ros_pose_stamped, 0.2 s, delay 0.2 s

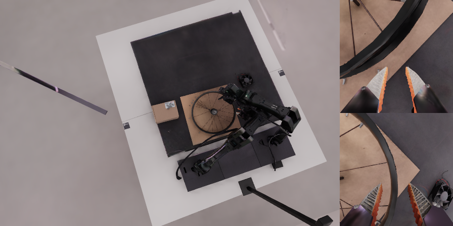R 408 -68 125, 41 2 -91, 61 -75 26, 42. L 274 -135 53, 44 29 -85, 63 -78 6, 30. Camera 196 416 1303, 18 -6 -98, -33 -94 0
right_pose: {position: {x: 0.4076, y: -0.0682, z: 0.1246}, orientation: {x: 0.914, y: 0.346, z: 0.202, w: 0.066}}
right_gripper: {position: 0.0420}
left_pose: {position: {x: 0.2735, y: -0.1353, z: 0.0529}, orientation: {x: -0.904, y: -0.328, z: -0.267, w: 0.064}}
left_gripper: {position: 0.0296}

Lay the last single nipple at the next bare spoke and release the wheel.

right_pose: {position: {x: 0.3948, y: -0.0692, z: 0.1447}, orientation: {x: 0.917, y: 0.342, z: 0.194, w: 0.066}}
right_gripper: {position: 0.0416}
left_pose: {position: {x: 0.2826, y: -0.1320, z: 0.0535}, orientation: {x: -0.908, y: -0.312, z: -0.271, w: 0.075}}
left_gripper: {position: 0.0304}
